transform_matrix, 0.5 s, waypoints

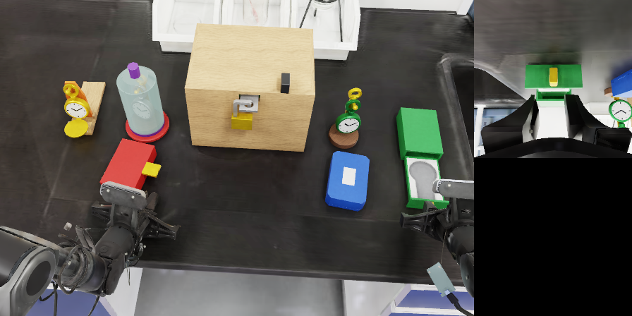R 447 -357 63, 79 -4 -61, 5 100 0, 25. L 458 186 14, 88 -18 -45, 22 98 3, 0. Camera 17 -17 816, 56 4 -82, 7 -100 0
right matrix: -0.609 0.049 0.792 0.447 0.031 0.999 -0.038 -0.357 -0.793 0.002 -0.610 0.063; gripper: 0.025
left matrix: -0.429 0.217 0.877 0.458 0.127 0.976 -0.180 0.186 -0.895 0.034 -0.446 0.014; gripper: 0.000

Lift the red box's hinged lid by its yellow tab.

right matrix: -0.608 0.049 0.792 0.447 0.031 0.999 -0.038 -0.357 -0.793 0.001 -0.609 0.063
left matrix: -0.401 0.190 0.896 0.474 0.084 0.982 -0.170 0.186 -0.912 0.007 -0.410 0.026
